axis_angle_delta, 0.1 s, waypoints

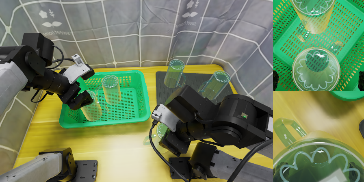R 83 -113 130, 18 29 -94, 83 -55 -1, 71. L 227 178 175, 31 -36 -88, -76 -65 1, 94. Camera -67 3 592, 59 -3 -81, -3 -100 2

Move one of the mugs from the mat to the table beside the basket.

right position: 0.2 0.4 -0.9; rotation: -0.06 -0.24 -0.97 2.0; gripper: 6.5
left position: 0.0 0.0 0.0; rotation: 0.31 0.43 0.85 0.4
